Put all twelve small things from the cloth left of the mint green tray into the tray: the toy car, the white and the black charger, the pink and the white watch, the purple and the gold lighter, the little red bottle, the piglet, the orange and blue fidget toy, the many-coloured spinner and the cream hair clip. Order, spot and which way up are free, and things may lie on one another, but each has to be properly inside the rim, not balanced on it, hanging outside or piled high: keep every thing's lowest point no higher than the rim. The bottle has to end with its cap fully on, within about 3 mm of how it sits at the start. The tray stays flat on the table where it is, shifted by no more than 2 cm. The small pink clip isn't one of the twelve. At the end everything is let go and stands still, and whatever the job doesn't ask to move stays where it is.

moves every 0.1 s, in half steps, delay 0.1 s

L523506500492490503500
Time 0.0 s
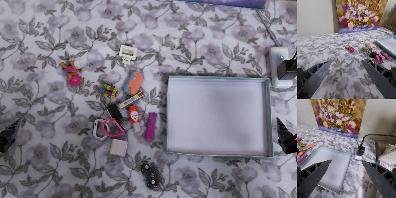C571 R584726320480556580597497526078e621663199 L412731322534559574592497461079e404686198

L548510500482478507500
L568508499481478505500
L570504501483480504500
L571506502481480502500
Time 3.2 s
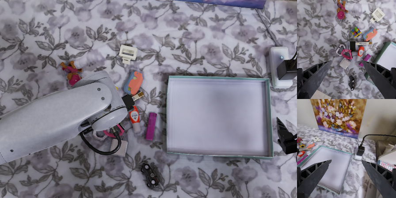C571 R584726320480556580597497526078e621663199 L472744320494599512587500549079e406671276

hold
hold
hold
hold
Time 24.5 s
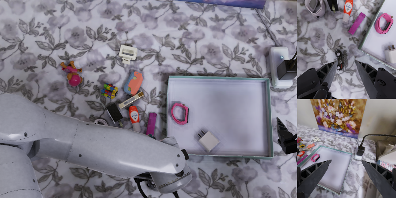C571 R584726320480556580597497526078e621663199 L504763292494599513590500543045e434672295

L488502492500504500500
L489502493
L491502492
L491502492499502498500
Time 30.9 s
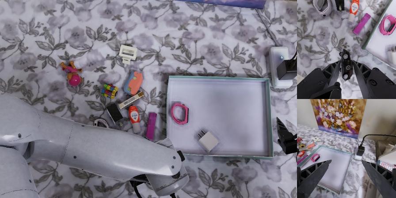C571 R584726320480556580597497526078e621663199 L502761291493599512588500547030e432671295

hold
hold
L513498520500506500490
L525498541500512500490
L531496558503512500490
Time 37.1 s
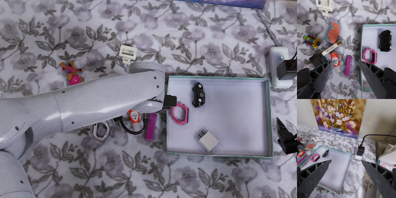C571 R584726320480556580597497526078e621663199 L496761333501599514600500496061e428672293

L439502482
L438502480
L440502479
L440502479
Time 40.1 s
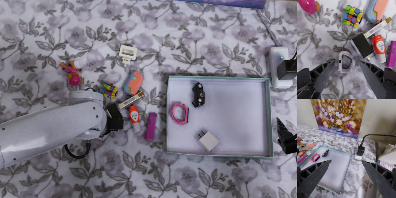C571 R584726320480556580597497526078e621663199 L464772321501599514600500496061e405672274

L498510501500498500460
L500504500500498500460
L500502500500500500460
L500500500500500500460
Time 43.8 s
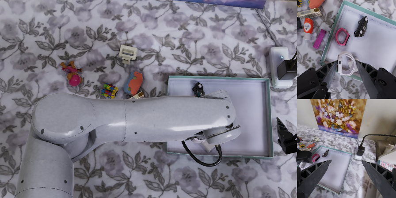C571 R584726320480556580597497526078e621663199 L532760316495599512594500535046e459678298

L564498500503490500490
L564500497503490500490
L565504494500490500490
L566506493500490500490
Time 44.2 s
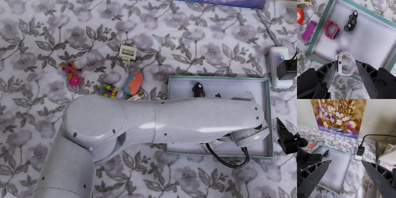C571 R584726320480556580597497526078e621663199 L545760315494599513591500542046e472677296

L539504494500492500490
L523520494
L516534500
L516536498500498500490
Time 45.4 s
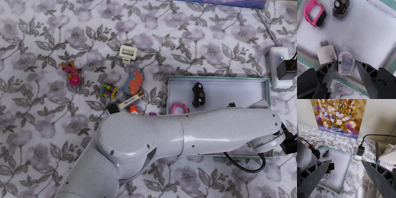C571 R584726320480556580597497526078e621663199 L554771314494599512588500547046e485683290

L500510500
L500506503501500502514
L500502503501500502510
L501500502500500500507
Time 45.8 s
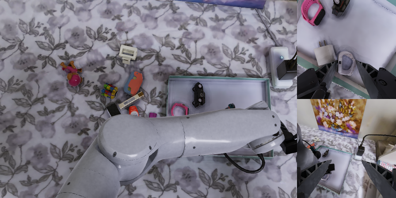C571 R584726320480556580597497526078e621663199 L555773314493599512588500547051e486684289

hold
hold
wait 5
L496458501
L491414502
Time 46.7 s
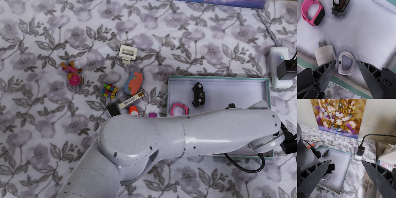C571 R584726320480556580597497526078e621663199 L554770313493599511588501547055e484682291

L473426514502500499485
L452460517502500499485
L437486517501498502492
L438496516
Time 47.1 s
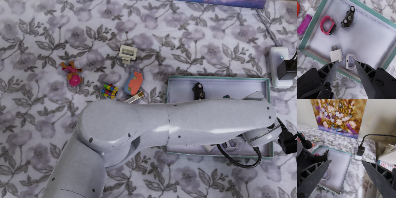C571 R584726320480556580597497526078e621663199 L548760315493599512588500547041e476678295

L437500514
L436502516
L437502517
L437502517
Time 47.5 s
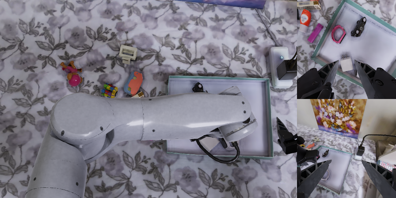C571 R584726320480556580597497526078e621663199 L536760318493599512588500547041e464677298

L436502516
L436502516
L436502516
L436500516
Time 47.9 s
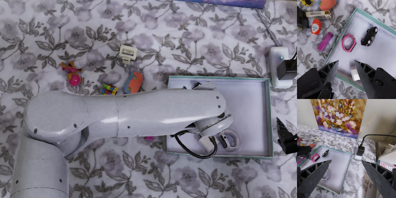C571 R584726320480556580597497526078e621663199 L523760321493599512588500547041e453676298

L436500516500498500500
L437502514
L437502514
L437502514
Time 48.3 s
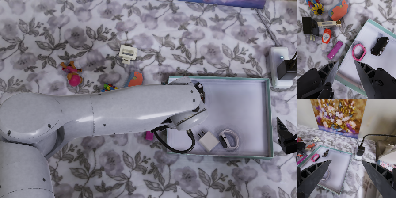C571 R584726320480556580597497526078e621663199 L511761324494599512588500548041e442675297

L436500516
L436500516
L437502514
L437502514501498502500
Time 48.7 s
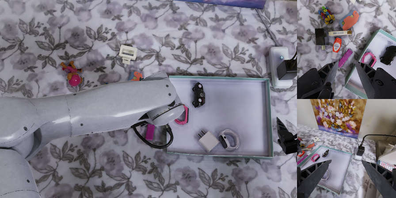C571 R584726320480556580597497526078e621663199 L499761326494599512588500548041e432673294

L436502513
L436500513
L461500508
L466500509
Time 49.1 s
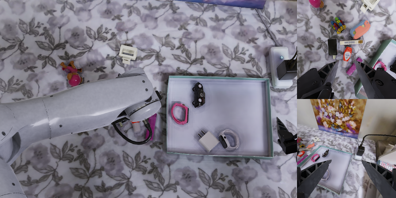C571 R584726320480556580597497526078e621663199 L487761329493599512587500548041e424671291

L463502509
L458502508
L475500504
L481500505
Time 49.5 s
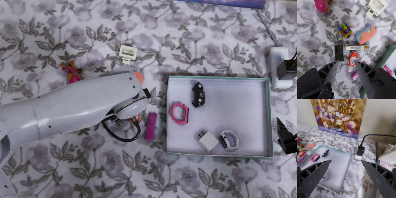C571 R584726320480556580597497526078e621663199 L481762330493599512587500549041e420670289

L481500505500498500500
L478500505
L483500504
L484500502
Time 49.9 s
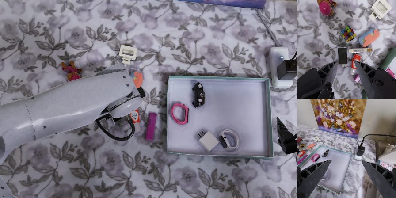C571 R584726320480556580597497526078e621663199 L478762331493599512587500549041e418670287

L484500502
L485500504
L487500503
L488500502
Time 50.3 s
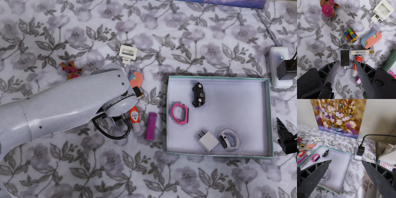C571 R584726320480556580597497526078e621663199 L475762332493599512587500549041e417669286

L493500501
hold
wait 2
L498518501
L496536501
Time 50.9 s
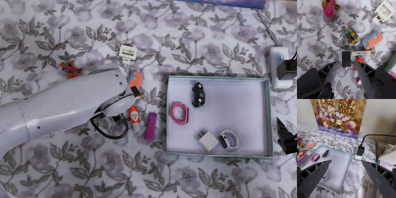C571 R584726320480556580597497526078e621663199 L474762332493599512587500549041e416669286

L496540495
L499534496
L502526499
L499522498
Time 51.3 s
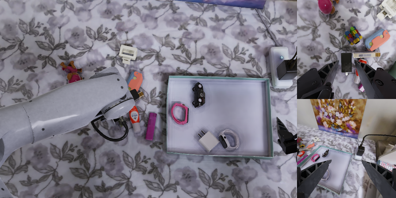C571 R584726320480556580597497526078e621663199 L474769332493599512587500549041e417672286

L499512498500500500460
L500506497500500500460
L500502497500500500474
L499502498500500500475
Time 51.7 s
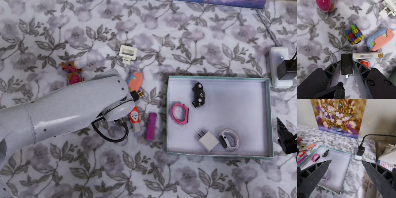C571 R584726320480556580597497526078e621663199 L474771332493599512587500549026e418672286

L499502498500500500475
L499472498
L499442498
L515424506e488482497
L529422508e497486502
L524454504
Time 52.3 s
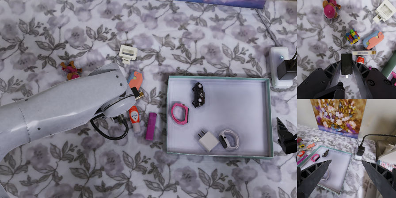C571 R584726320480556580597497526078e621663199 L475760331492599512587501549026e416670286

L511482504
hold
hold
L525498493500508500490
L547498485500518500490
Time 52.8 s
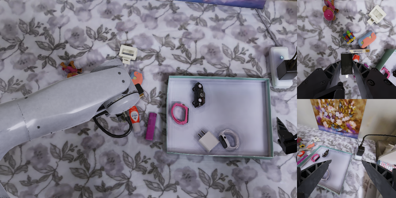C571 R584726320480556580597497526078e621663199 L477756331493599512587500549026e417669287

L561500480500522500490
L558500479500522500490
L559500478500522500490
L557500478500522500490
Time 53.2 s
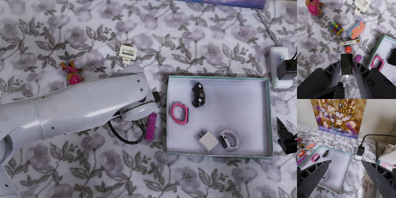C571 R584726320480556580597497526078e621663199 L489756328495599513593500536026e422670290

L558500477500522500490
L558500479500522500490
L559500478500522500490e543490522
L556502481500522500490e543488522
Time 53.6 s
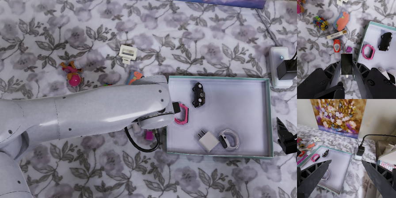C571 R584726320480556580597497526078e621663199 L501756323497599513598500521026e429671294

L556500484501522502490
L556500481500520500490
L558506479500522500490
L555512482501522502490
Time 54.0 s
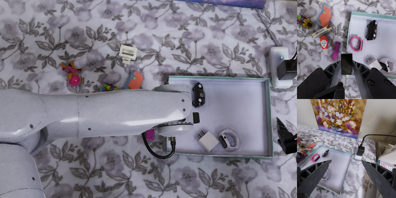C571 R584726320480556580597497526078e621663199 L512756319499599514600500506026e438670297

L533510487500512500490
L517524492500506500490
L510536497e521502504
L511538491498504501490e521502504
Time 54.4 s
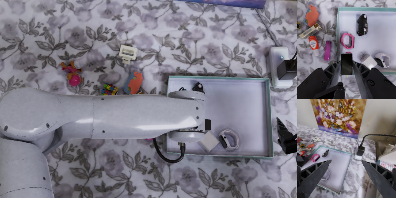C571 R584726320480556580597497526078e621663199 L519760317501599514600500498026e444671298

L504518499
L501516502
L500520500
L499522498
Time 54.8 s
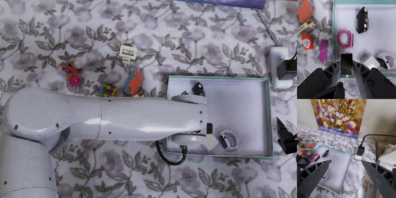C571 R584726320480556580597497526078e621663199 L520764316501599514600500497026e446672299

L500516500
L500514500
L499514498
L499514498
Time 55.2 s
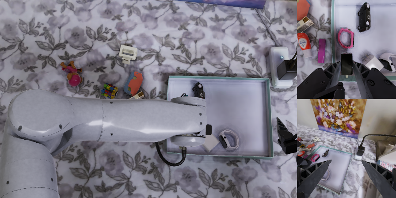C571 R584726320480556580597497526078e621663199 L520767316500599514600500497026e447673298

L500514500
L502510499
L500506497500500500514
L500502500500500500510
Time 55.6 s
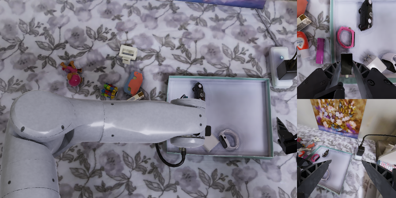C571 R584726320480556580597497526078e621663199 L520769316500599514600500497027e447674298

L500502500500500500507
hold
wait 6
L492462503500498500507
L487424506500496500507
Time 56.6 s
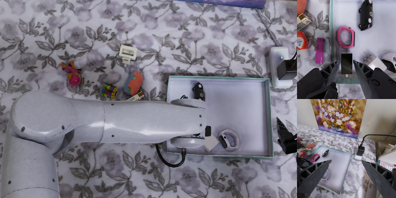C571 R584726320480556580597497526078e621663199 L519769316500599513600500497036e447674298

L473436521503492498500
L458470528502490499500
L447494527500488500500
L448498528500490500500
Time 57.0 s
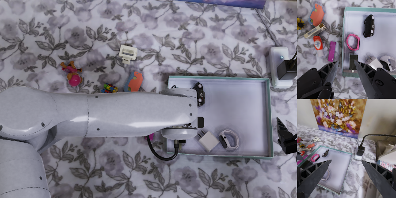C571 R584726320480556580597497526078e621663199 L513760319499599514600500502041e440669298

L447502527500490500500
L446502525500490500500
L444506526500490500500
L446508525502488499500
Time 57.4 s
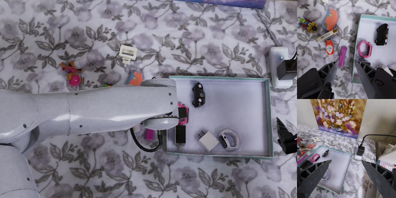C571 R584726320480556580597497526078e621663199 L502761324499599514600500509041e433668296

L465504517500492500500
L472508512500494500500
L470510514500494500500
L466512515500492503500
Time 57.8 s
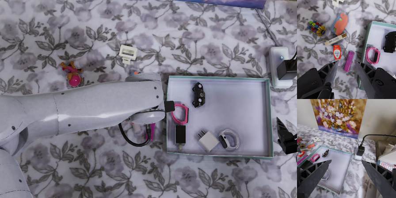C571 R584726320480556580597497526078e621663199 L494763328498599514599499515041e428668294

L479508509
L485508507
L483508508500498500500
L482508507500496500500e487510490
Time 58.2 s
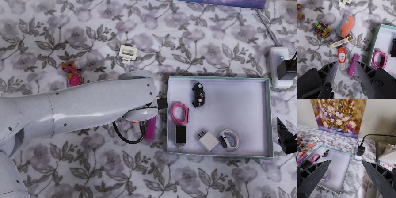C571 R584726320480556580597497526078e621663199 L491764330497599514599500517041e426668293

L484506505e488510492
L488504504
L491502507500496500500
L491502507
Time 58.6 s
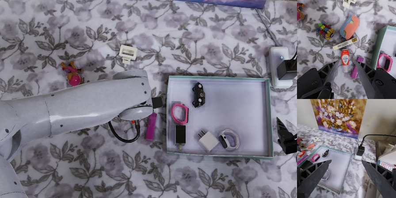C571 R584726320480556580597497526078e621663199 L488766331497599514598501518041e425669292

L489504506
L492502503
hold
hold
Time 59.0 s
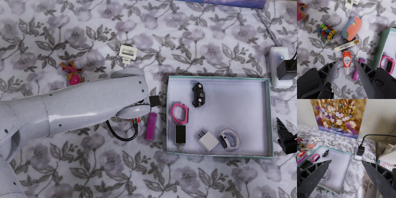C571 R584726320480556580597497526078e621663199 L487766332497599514598500519041e425670291

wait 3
L503516500502498499500
L503534500
L502538496
L500532497
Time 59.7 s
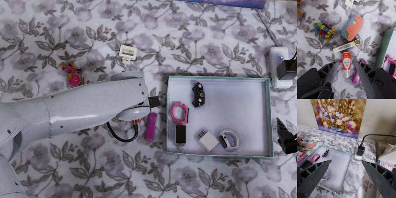C571 R584726320480556580597497526078e621663199 L487770332498599514598500520041e425671291

L502524499
L500522497
L500512497500500500460
L499504498498500501460
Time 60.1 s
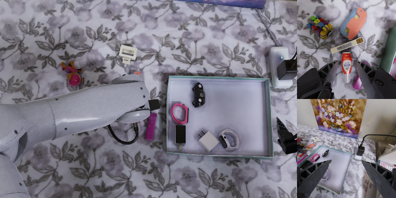C571 R584726320480556580597497526078e621663199 L487775332497599514598500520034e427674291

L500500500500500500474
L500500500500500500475
L500500500500500500475
L500500500500500500475
L500470500
L500440500
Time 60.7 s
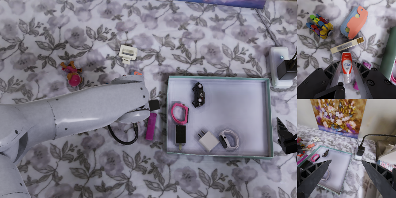C571 R584726320480556580597497526078e621663199 L487774332497599514598500520026e426673291

L515422506e486482498
L528420506e496484501
L524452501
L511482504
